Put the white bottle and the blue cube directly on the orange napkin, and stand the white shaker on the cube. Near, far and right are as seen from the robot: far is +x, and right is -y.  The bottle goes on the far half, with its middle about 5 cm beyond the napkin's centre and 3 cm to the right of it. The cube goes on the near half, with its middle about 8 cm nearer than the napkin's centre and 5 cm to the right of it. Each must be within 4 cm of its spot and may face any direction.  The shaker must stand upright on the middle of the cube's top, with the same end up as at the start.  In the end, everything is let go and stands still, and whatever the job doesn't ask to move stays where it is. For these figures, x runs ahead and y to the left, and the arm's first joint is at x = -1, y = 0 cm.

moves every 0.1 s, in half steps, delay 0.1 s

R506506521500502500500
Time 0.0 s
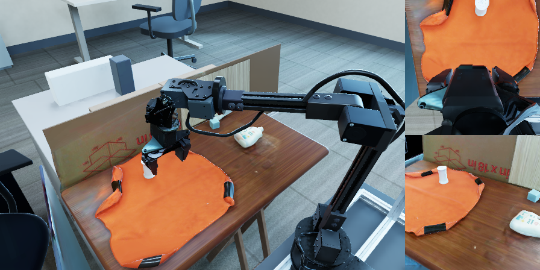C537 R482596354490599514422500437056

R517508542500508500500
R527514571500510500500
R536520593500512500500
R544526608498514499500
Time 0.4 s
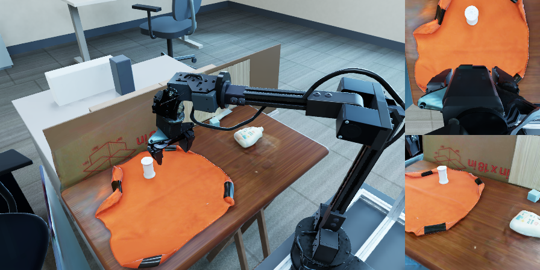C537 R485596363488598516421500438056

R543532612497514500500
R545532613497516500500
R545530613498514499500
R542530614498512499500
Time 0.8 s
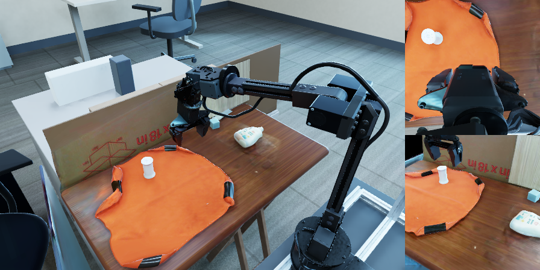C537 R493603385491598516418502443056

R542528614499514502500
R542530614499514502500
R545530613499512502500
R545530613499512502500
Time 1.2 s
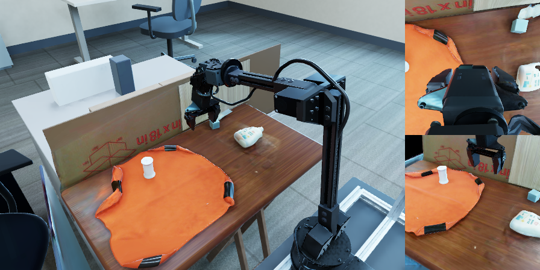C537 R500608407493598517415503447056

R545532613497514500500
R540530597497512500500
R535530577497512500500
R526528554497510500500
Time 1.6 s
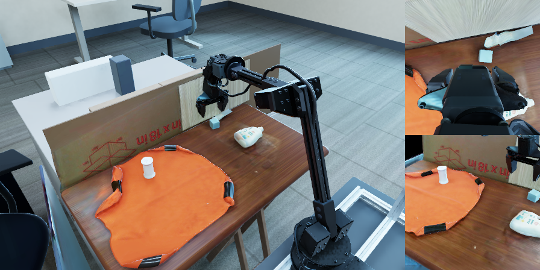C537 R506614429494598519412503452056

R520528539497510500500
R515524520497510500500
R512520507497510500500
R510510503499508502500
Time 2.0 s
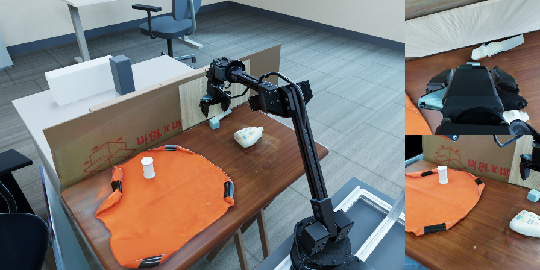C537 R508619435495598518411503455056

R509504502
R509502502
R509500502
R509500502
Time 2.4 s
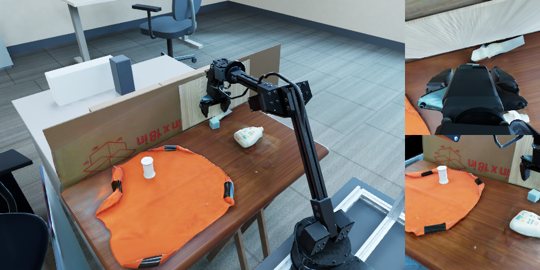C537 R508619436494598519411503455056

R509500502
R507498501
R504498501
hold
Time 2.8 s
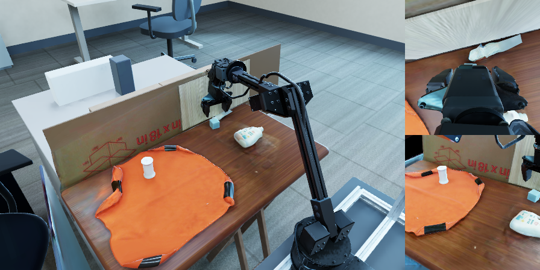C537 R509619436495598519410503456056

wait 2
R495510496
R492520494
R489526491
R491528492
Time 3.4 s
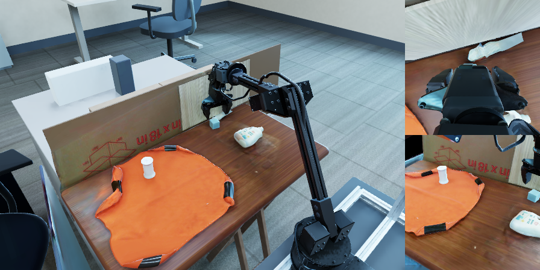C537 R510622436495598519409503458056

R491530495
R493532497
R493528497
R495524496
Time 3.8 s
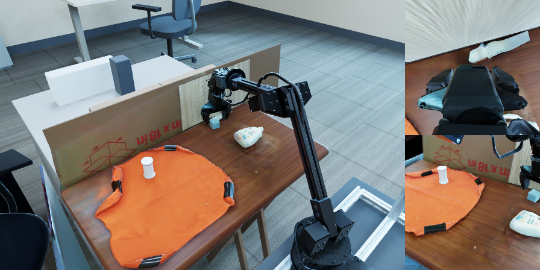C537 R509626436494598519409503458056

R497516497
R497516497
R497512497498498499460
R497508497498498499460
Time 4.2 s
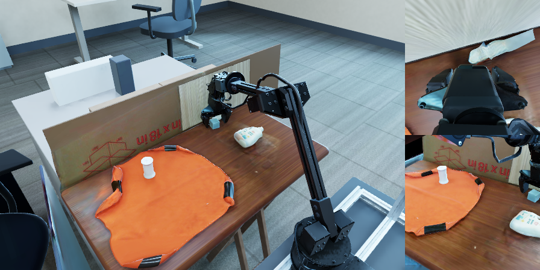C537 R509629436494598519409503458050

R496504499500498500460
R497504497500498500477
R497504497498498499478
R497504497498498499478
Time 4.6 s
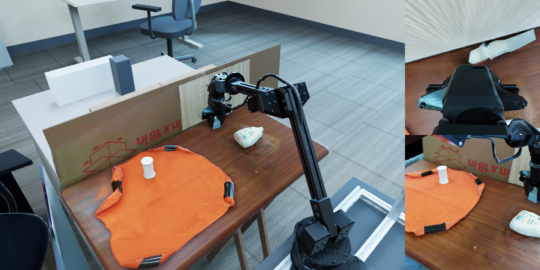C537 R509629436494598519409503458023

R497502497500500500478
R496482499
R498466499
R498436499
R499414502
R498438506
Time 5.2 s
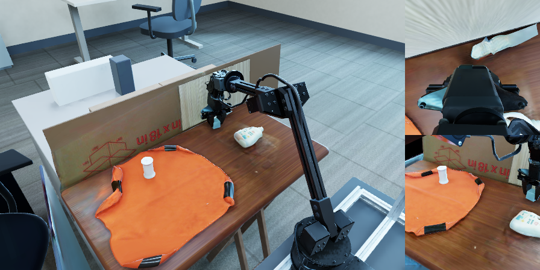C537 R509626433496599514409503458023

R499464507506500502490
R505486504
R503490503
R504490501
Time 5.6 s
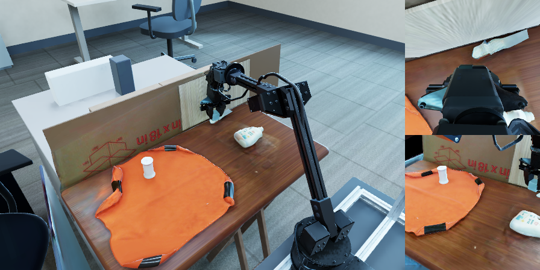C537 R508621434495599515409502458023

R503490503
R503494503
R502492501
R502496501
R500496500
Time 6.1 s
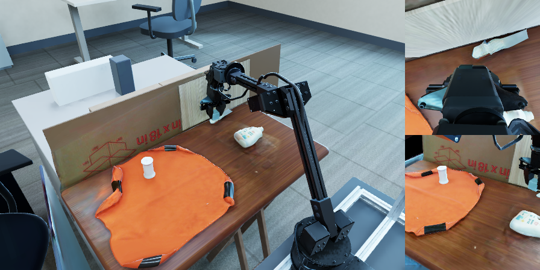C537 R508620434495599516409502458023

hold
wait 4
R499500479
R494500457
R492498427
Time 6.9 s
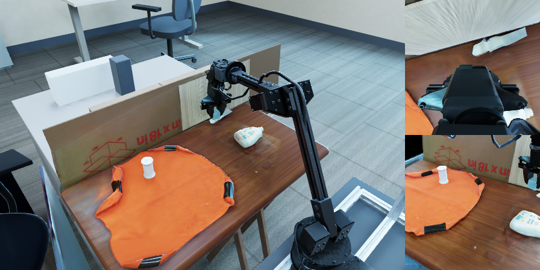C537 R509619432495599516409502458023

R484500405
R482496388
R482494382
R484496379
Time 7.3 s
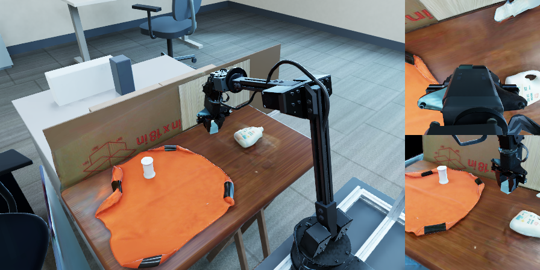C537 R506619412495599515409501459023

R486498381
R486498383
R485498382
R485500382
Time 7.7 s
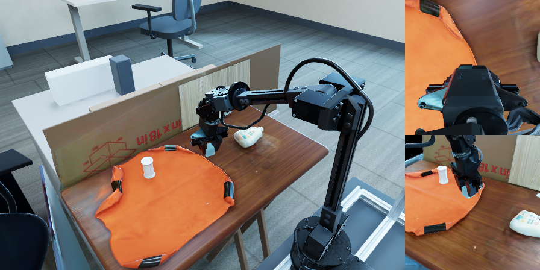C537 R503619388495599515408501460024

R486502381
R486514396503494500490
R489524414502494501490
R494536447
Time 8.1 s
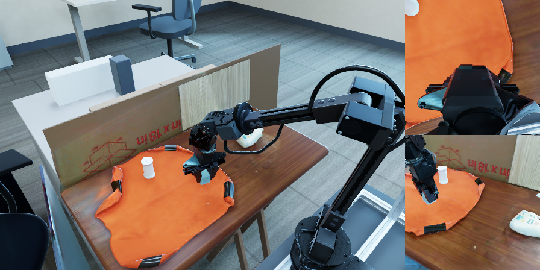C537 R500620366494599516408501460024

R497540469
R500536487
R504532495
R503524500
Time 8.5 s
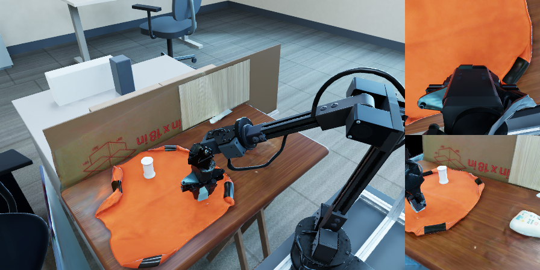C537 R499625360491598517409499458024

R504522498
R503514500
R501510498
R501508498
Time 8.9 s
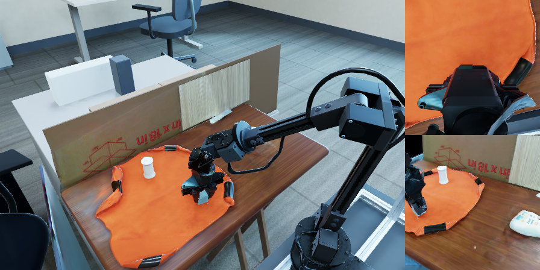C537 R499627360491598517409499459024

R501506498
R503506500
R503508500
R502506501
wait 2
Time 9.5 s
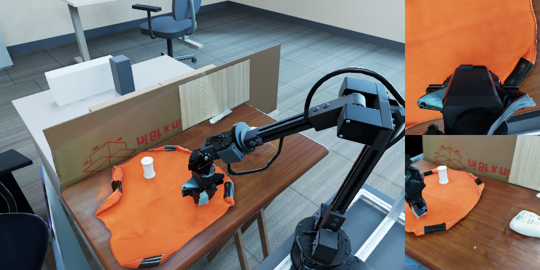C537 R499628360492598517409500458024

hold
R500500500500500500520
R501500498501500498520
R500500500501500498516
hold
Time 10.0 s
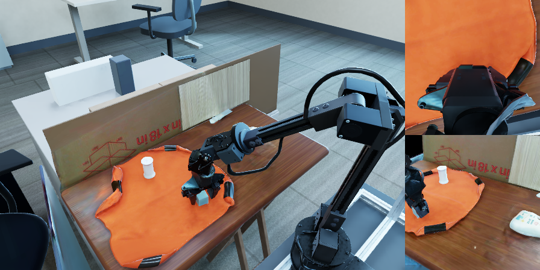C537 R499628360492598517409500458040

hold
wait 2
R501484498497500497500
R500468500494500498500
R496446502494500501514
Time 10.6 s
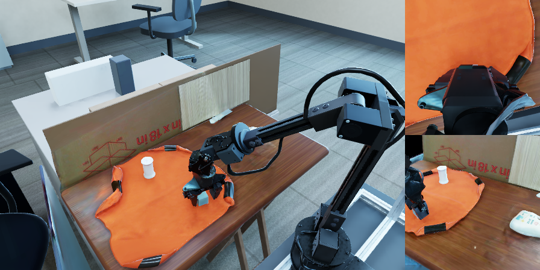C537 R500628360496599516409503459042

R487426503496498502514
R462430521495498503508
R437442537495498503500
R425464548494500501500
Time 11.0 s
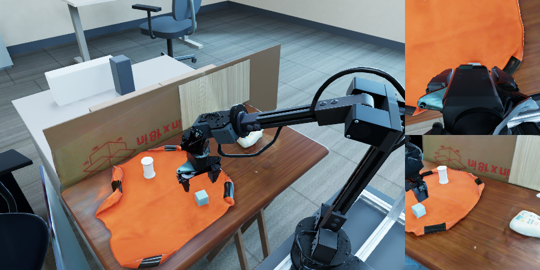C537 R496615362497599513409503458055

R424484549493500499500
R423490551493500499500
R422492552493500497500
R425496548493498497500
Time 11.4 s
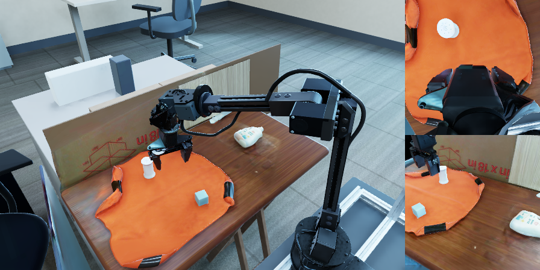C537 R480610372498599510409502459055

R431502544493498499500
R447508534493498499500
R461512525491498498500
R479516514491498498500
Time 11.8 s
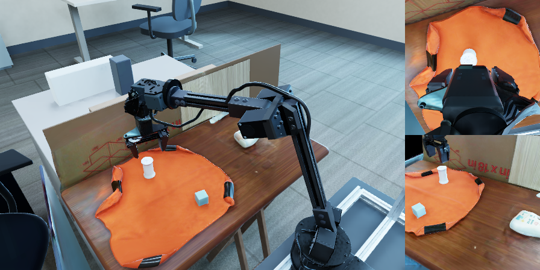C537 R468611380500600506409502459055

R489520507493498499500
R497510503
hold
R497494500
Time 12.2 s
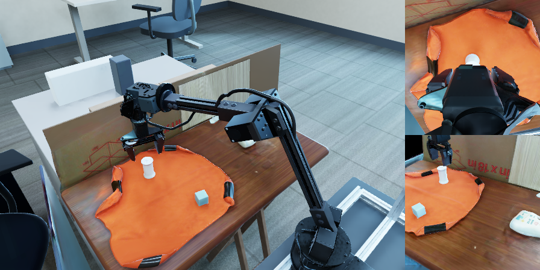C537 R466614381502600503409503459055

R497496500
R497496500
R500496500
hold
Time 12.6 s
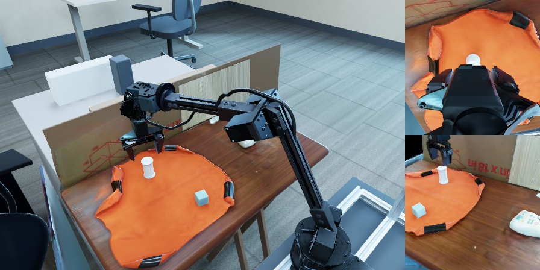C537 R466614381501600502409502458055

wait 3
R501512496
R499524494
R498530496
R501534493
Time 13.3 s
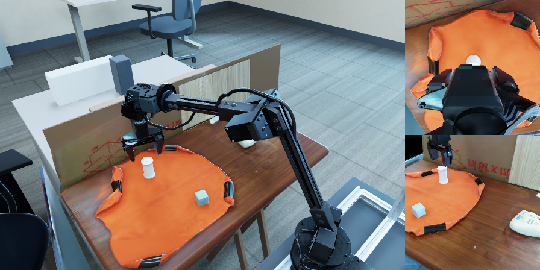C537 R465615381500600503409501458055

R501534493
R501536496
R501532496
R501526496
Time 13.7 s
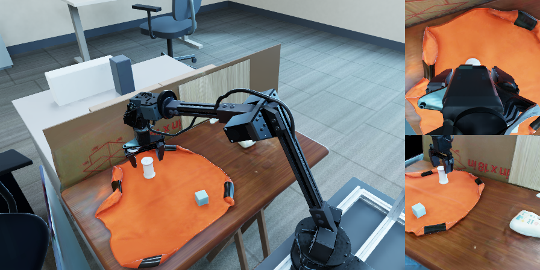C537 R466621382500600503409501458055

R500520497
R498516496
R498512496498502499460
R498510496498500499460
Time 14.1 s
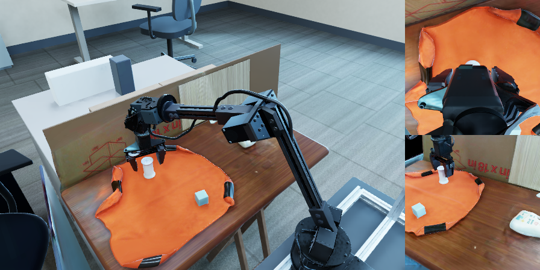C537 R466623382500600502409501458049

R500508497501500498460
R500504497501500498473
R500506497500502500473
R499506494500502500473
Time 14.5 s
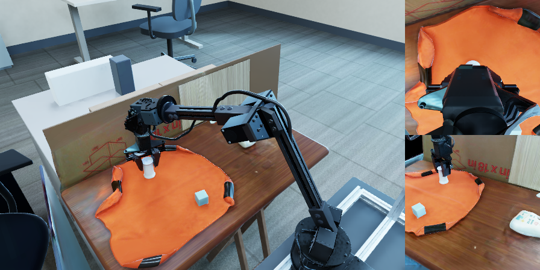C537 R466624381500600502409501458028

R498486496
R500466497
R500436500
R497416500
R496442502
R499474504
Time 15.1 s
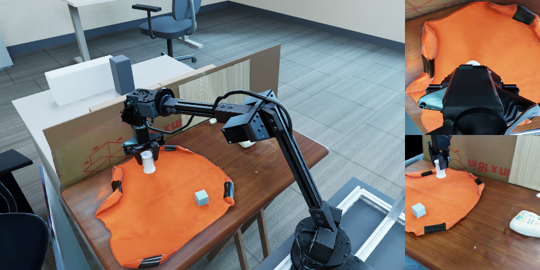C537 R466616380503600500409503458028

R502490504
R503492503
R502492504
R502494504
R500494503
R500494500
R500496500
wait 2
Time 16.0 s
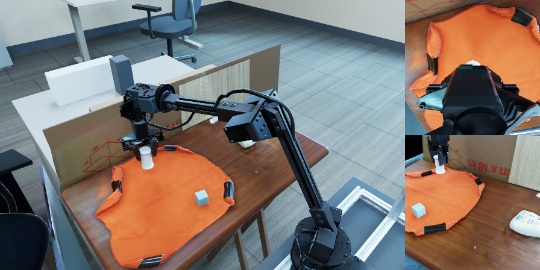C537 R466615380502600500409502458028

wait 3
R520500488
R536498478
R556494466500514500490
R568496457500530500490
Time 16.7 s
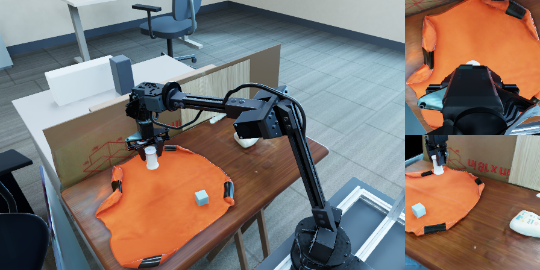C537 R471613378502600500408502460028

R570496454502534501490
R570496454502532501490
R572498453500532500490
R573500454500534500490
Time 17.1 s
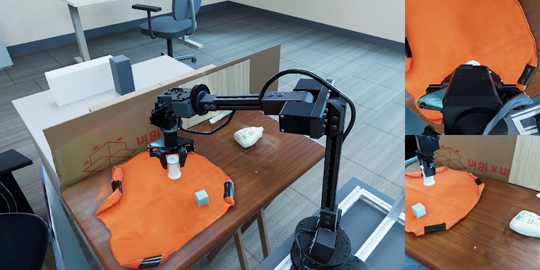C537 R485612369503600500401503484028

R558502460502534501490
R549504468502534501490
R534510476500518500490
R525516484
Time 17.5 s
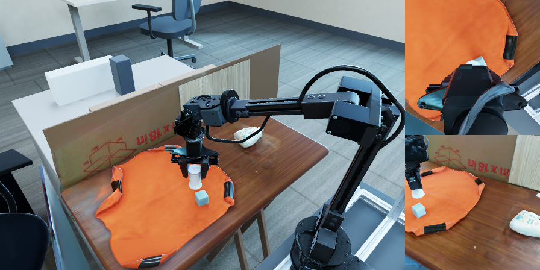C537 R497612361502600500400502508028

R512518492
R504518495
R503514497
R503508497
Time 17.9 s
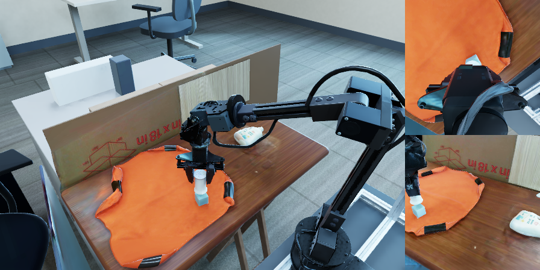C537 R499615360502600500400502508028

R501506498
R501506498
R501506498
R501504498
R500504497
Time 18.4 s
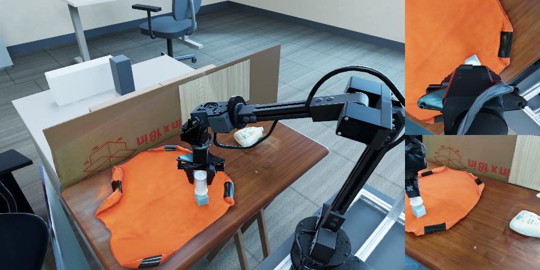C537 R499615360502600500400502508028

hold
hold
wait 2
R502506501
R505512504
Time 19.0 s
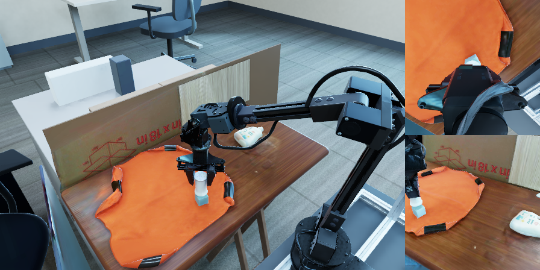C537 R499615359502600500400502508028

R505510504
R503510503
R502512504
R502510504
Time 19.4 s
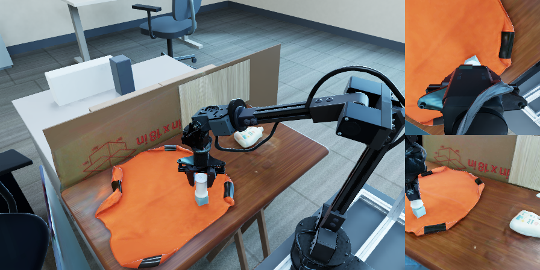C537 R499617360501600501400501508028

R502508501
R502508501
R502506501
R502504501
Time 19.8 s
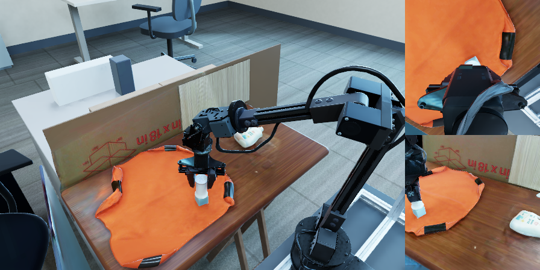C537 R499618360500600501400500508028

R502504501
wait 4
R500500500500500500521
R502502501500500500521
R500500500500500500517
hold
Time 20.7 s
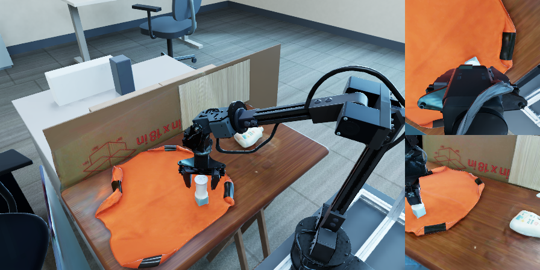C537 R499618360500600501400500509046

hold
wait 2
R500484500
R500468500
R500444500502500501509
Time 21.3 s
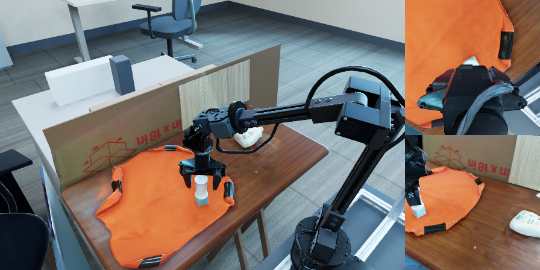C537 R500618359503600500400503509047

R497426503502500504509
R518430535502512504505
R540440568503524503500
R558474591503530503500
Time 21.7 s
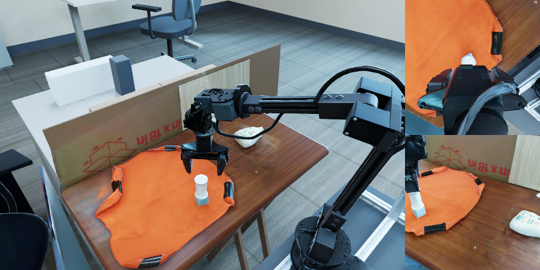C537 R502607363504600498401504514055

R561500596505530504500
R567514595503530500500
R566516597503530500500
R565520598501530498500
